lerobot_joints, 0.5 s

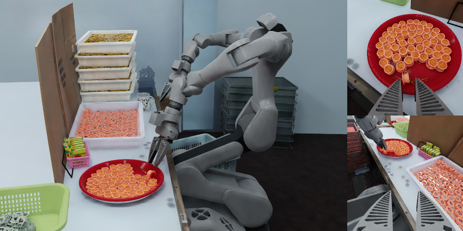R joints -110 -83 26 -139 67 -46 18, 444 -129 188, 45 57 -69, 84 -54 11, 64. L joints -24 58 138 -120 -149 -17 62, 542 316 68, 39 26 -88, 55 -84 -1, 31. Camera 616 1848 833, -10 -93 -34, -99 10 0
{"right_j1.pos": -110.3, "right_j2.pos": -82.6, "right_j3.pos": 25.6, "right_j4.pos": -138.7, "right_j5.pos": 67.0, "right_j6.pos": -46.0, "right_j7.pos": 17.7, "right_grip.pos": 54, "left_j1.pos": -24.0, "left_j2.pos": 58.1, "left_j3.pos": 137.6, "left_j4.pos": -120.4, "left_j5.pos": -148.9, "left_j6.pos": -17.3, "left_j7.pos": 62.4, "left_grip.pos": 26}

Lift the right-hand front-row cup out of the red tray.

{"right_j1.pos": -110.3, "right_j2.pos": -82.6, "right_j3.pos": 25.6, "right_j4.pos": -138.7, "right_j5.pos": 67.0, "right_j6.pos": -46.0, "right_j7.pos": 17.7, "right_grip.pos": 55, "left_j1.pos": -24.9, "left_j2.pos": 53.2, "left_j3.pos": 138.6, "left_j4.pos": -110.8, "left_j5.pos": -160.7, "left_j6.pos": -14.4, "left_j7.pos": 58.7, "left_grip.pos": 27}
